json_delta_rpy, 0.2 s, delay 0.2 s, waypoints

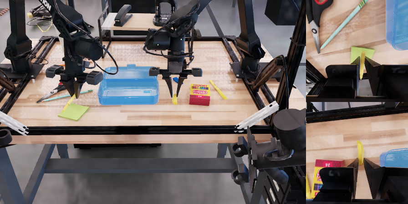R -209 -142 43, -41 1 -91, 9 100 -2, 12. L -236 194 54, -15 7 -99, -26 -97 -3, 8. Camera -1076 -57 586, 83 -1 -55, -1 -100 0

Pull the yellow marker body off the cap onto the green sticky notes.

{"right": {"position": {"x": 0.2, "y": -0.5, "z": -23.6}, "rotation": {"roll": 0.1, "pitch": -0.2, "yaw": -0.1}, "grip": 0.00}, "left": {"position": {"x": -1.6, "y": -2.3, "z": -29.7}, "rotation": {"roll": -0.6, "pitch": -0.2, "yaw": -0.2}, "grip": 0.00}}
